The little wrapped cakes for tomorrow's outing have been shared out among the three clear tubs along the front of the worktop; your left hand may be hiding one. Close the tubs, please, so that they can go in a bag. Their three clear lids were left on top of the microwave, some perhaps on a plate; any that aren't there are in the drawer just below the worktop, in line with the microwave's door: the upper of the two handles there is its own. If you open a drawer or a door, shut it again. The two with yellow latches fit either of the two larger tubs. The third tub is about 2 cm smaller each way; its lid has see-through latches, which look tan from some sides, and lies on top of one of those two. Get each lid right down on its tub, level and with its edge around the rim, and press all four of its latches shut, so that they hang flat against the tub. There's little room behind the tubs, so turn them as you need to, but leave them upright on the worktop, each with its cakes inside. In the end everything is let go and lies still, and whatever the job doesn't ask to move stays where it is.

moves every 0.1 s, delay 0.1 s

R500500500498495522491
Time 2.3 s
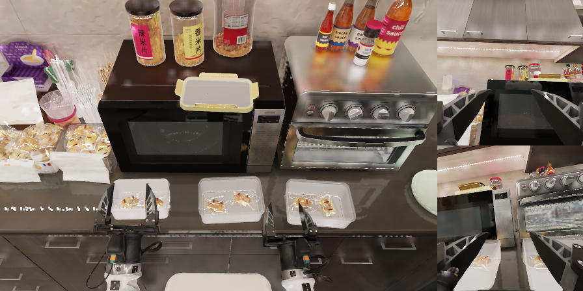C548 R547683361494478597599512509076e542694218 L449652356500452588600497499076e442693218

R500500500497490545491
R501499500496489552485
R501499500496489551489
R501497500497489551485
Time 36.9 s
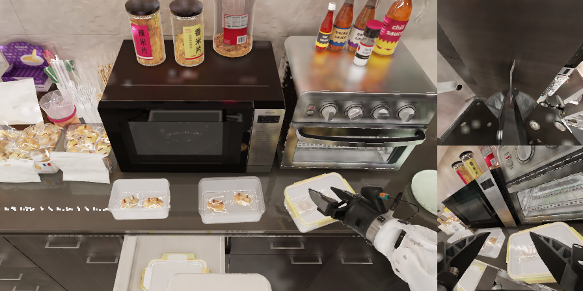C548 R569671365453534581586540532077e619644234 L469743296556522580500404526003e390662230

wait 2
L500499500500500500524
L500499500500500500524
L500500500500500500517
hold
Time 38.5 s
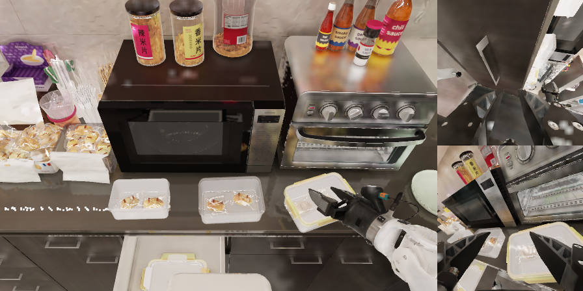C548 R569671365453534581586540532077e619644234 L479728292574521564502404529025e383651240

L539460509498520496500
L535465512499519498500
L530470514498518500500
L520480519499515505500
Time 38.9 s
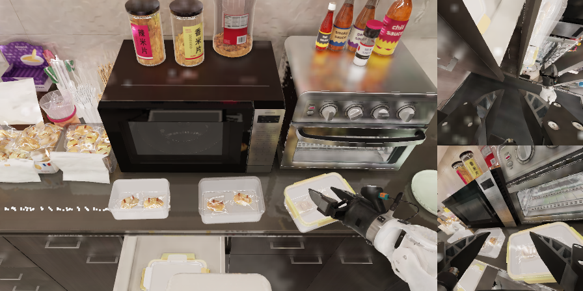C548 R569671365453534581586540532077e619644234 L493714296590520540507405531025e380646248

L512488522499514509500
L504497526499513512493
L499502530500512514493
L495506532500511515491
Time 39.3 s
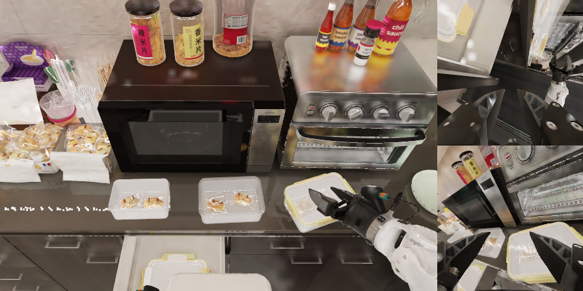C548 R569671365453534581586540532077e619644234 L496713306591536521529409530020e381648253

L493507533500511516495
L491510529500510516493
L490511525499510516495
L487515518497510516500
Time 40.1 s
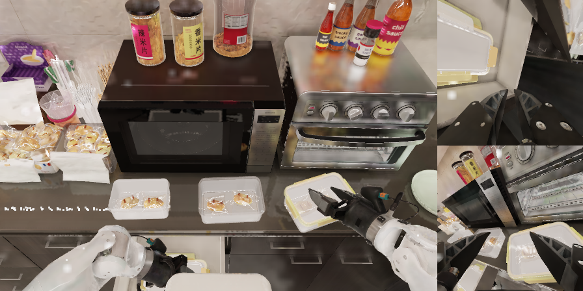C548 R569671365453534581586540532077e619644234 L484727320564577491577439518010e389665267

L476525491494508514500
L483518492495505510500
L484517493495504510500
L482518492495505511500
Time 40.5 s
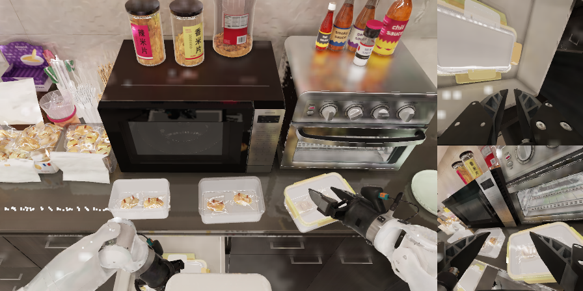C548 R569671365453534581586540532077e619644234 L477734317551584482586452516010e391666271

L482518492495506510500
L490510496497504505500
L492508497498502505490
L490509496498503506490
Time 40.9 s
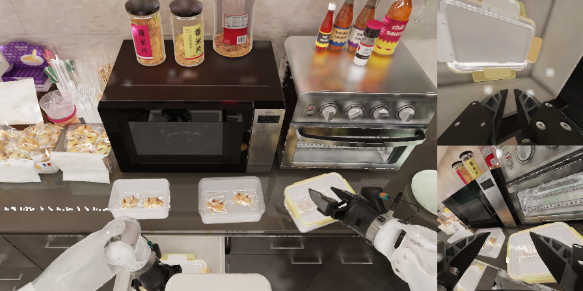C548 R569671365453534581586540532077e619644234 L471739315541588475591462514002e392667274

L491508496498503505500e499493510
L492507497498502504500e498491510
L492506497498502504500
L493506496498502504500
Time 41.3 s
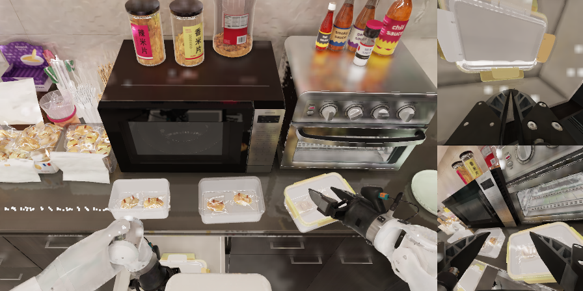C548 R569671365453534581586540532077e619644234 L468742314534589472594468512000e392665277

L494505498499502503500
L494505498499502503500e499493507
L495504499499502503500e499491509
L495502499
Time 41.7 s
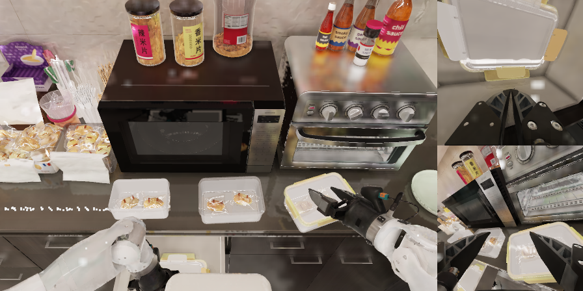C548 R569671365453534581586540532077e619644234 L467744313530590470595471510000e392665279

L497501499
hold
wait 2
L502506498
L505513495
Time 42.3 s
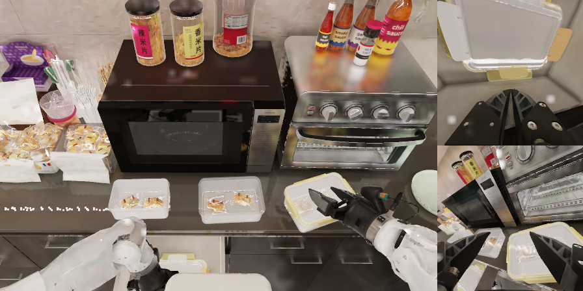C548 R569671365453534581586540532077e619644234 L466745313529591470596472510000e393664280

L507517492
L506517492
L506516493
L507516492e504504502
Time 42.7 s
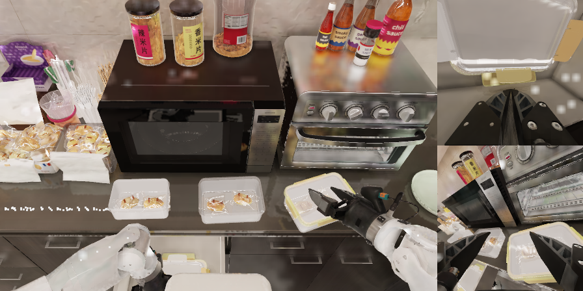C548 R569671365453534581586540532077e619644234 L469752310529591469596472510000e394667279

L505511504500493499500e501501502
L502505517501487499500
L499502522501484499500
L500501518501483498500
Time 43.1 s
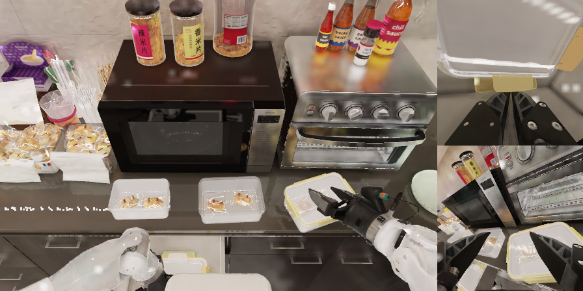C548 R569671365453534581586540532077e619644234 L471755315536590475592470524000e394667279

L500501517501481498500
L500501516501481498500
L501500515501481498500
L501500515501481497500
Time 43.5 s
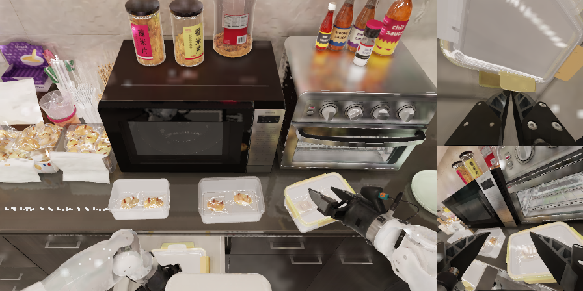C548 R569671365453534581586540532077e619644234 L471755322544589488581467548000e392667276

L501500515501481497500
L500500515501481498500
L501500514501481498500
L501500514501481497500e499505487
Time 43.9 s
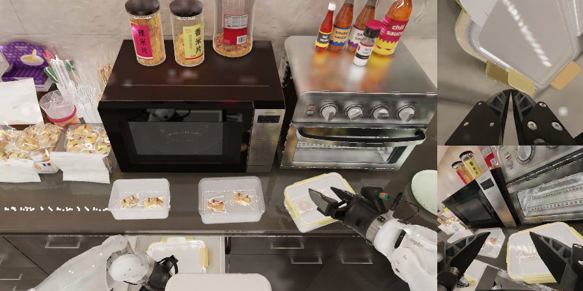C548 R569671365453534581586540532077e619644234 L472755329548588503563463569000e391667272

L501500512501481497500e500506485
L502499511502481497500
L503498510502481497500
L502499509501481498500
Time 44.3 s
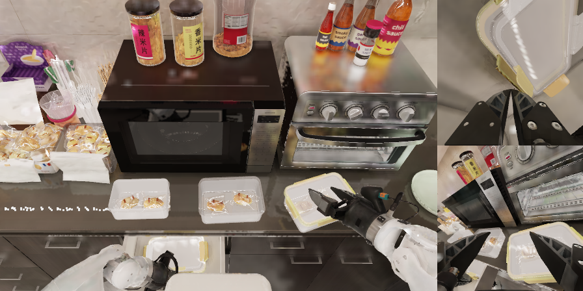C548 R569671365453534581586540532077e619644234 L472755334549585519539459583000e391668267

L502499509501481498500
L503499508501481497500e506513483
L503500507501482497500e508516481
L503499509502481497500
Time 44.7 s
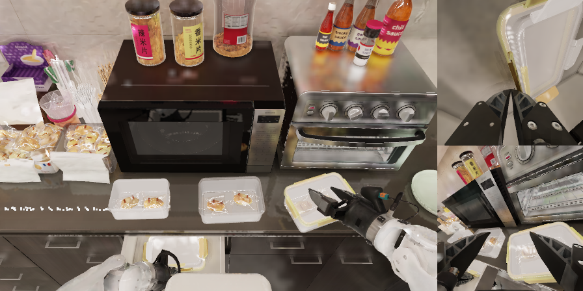C548 R569671365453534581586540532077e619644234 L472756338542583535510457590000e391671260

L502489505507487497514
L503480498511494498507
L497476500514497499511e495493477
L495475504515499500506e495493478
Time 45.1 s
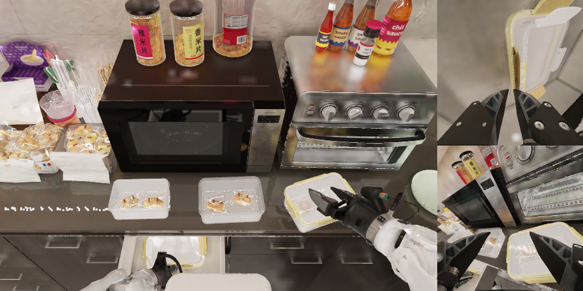C548 R569671365453534581586540532077e619644234 L472749339541576551500444583009e391671254

L492476507514499500519
L492474509514500500515
L495486504508500500508
L499496500
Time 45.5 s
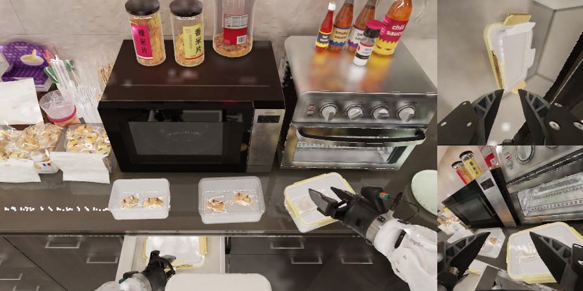C548 R569671365453534581586540532077e619644234 L469741342540566564499431572028e389667249

hold
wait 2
L500505503500499500500
L500511506500497500500
L500514507500495499500
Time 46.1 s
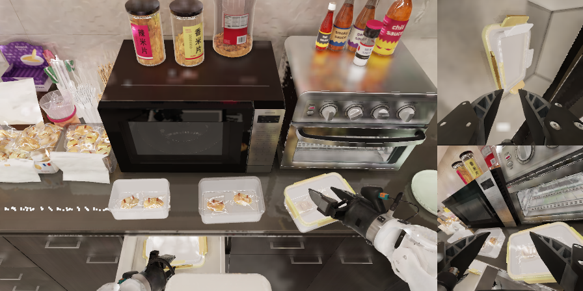C548 R569671365453534581586540532077e619644234 L469743343539566565498431572028e390669249

L500514507500495499500
L499515505
L499515504
L499512504
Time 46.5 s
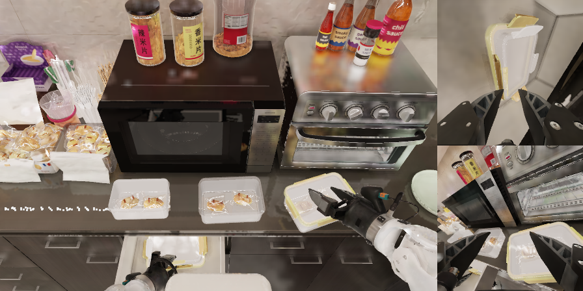C548 R569671365453534581586540532077e619644234 L469749345537565566494431572028e393673249

L499508506
L499507506
L498509504
L498509501498500500473
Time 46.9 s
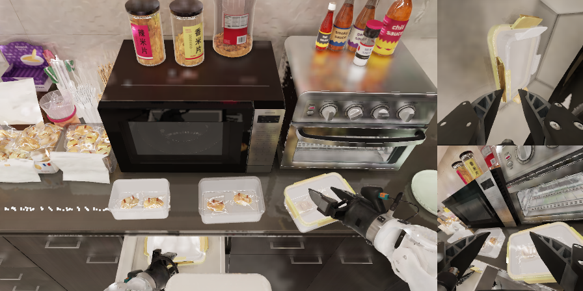C548 R569671365453534581586540532077e619644234 L469749348537564567494429570027e394675249

L497508497498500501473
L498505498499499501486
L499503498499499501495
L499503498499500500495
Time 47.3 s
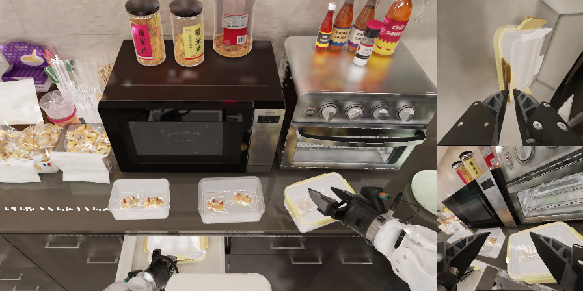C548 R569671365453534581586540532077e619644234 L469751348537565567494430571007e394675250

L499503498499500500495
L498485496
L497467494
L500456490
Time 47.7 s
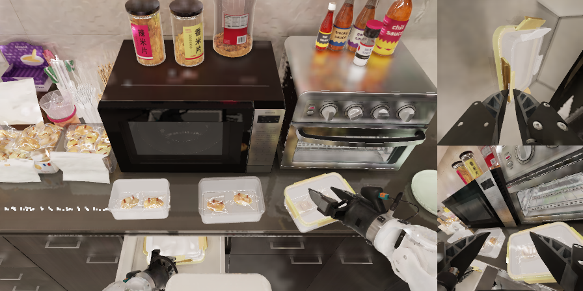C548 R569671365453534581586540532077e619644234 L468745347536565566493431572007e392672248

L501458482e486476487
L502461477e487474485
L502459478
L502475488
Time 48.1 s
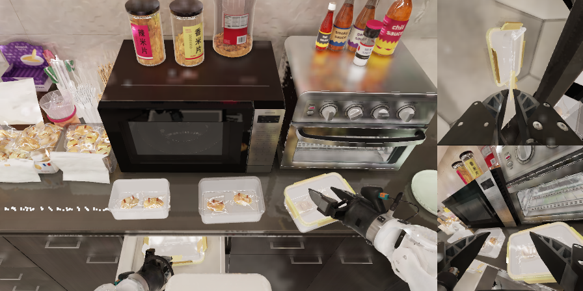C548 R569671365453534581586540532077e619644234 L468728338536565566493431572007e386662245

L502491497
hold
hold
hold
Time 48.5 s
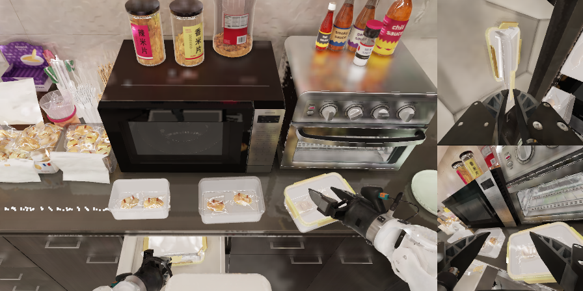C548 R569671365453534581586540532077e619645234 L468726337537565566494431572007e384656245

hold
R489504493504499502500 L501487492504505494494
R479507486507499505500 L503474483507509488494
R483509487503499505500 L501483489505506494494e492471494
R483508487504500505500 L503482490506507494494e500486481
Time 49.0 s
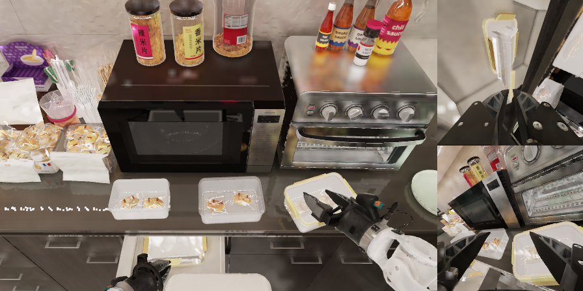C548 R563673361451527583583542536077e618646231 L469720333548557567493427568007e381646244

R479507485507500506500 L503473484507509488494
R482509487503499504500 L499481491505506493494
R483508488504499504500 L497481493506505493494e513507459
R479507486507500506500 L501473485509509488494e520512448
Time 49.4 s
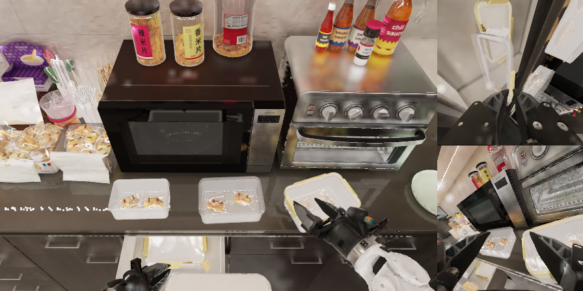C548 R556674357450514585580544540077e617648229 L471709326566540563488422561007e383642232

R473513482506499507500 L494471485510507489494
R472511483506499506500 L493470489510506491495
R471509486505498505500e500507507 L490469494512504492495e521510468
R472508489503497504500e501508511 L487469497513502494495e525516467
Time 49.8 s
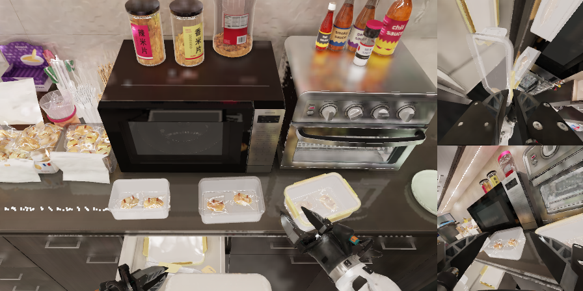C548 R546678351448503585577546545077e617649230 L470697321576522561483416552006e389644219

R474504495502497502500 L483469504514499496495
R474503498501497500500 L481469508515498498495
R482500499 L486480506511498499495e517514485
R483499502500497499500 L485480508511496500495e519517485
